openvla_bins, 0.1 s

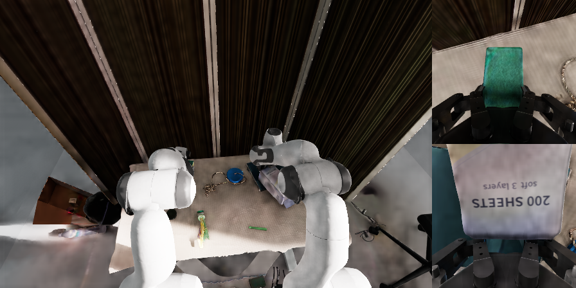R 301 153 1323, 3 66 75, -88 37 -29, 46. L -181 156 1275, 10 34 94, 98 14 -16, 49. Camera 1131, -2 -67 -74

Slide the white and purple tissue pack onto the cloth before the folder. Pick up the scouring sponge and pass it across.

134 134 122 128 131 131 138 133 127 124 129 135 135 28
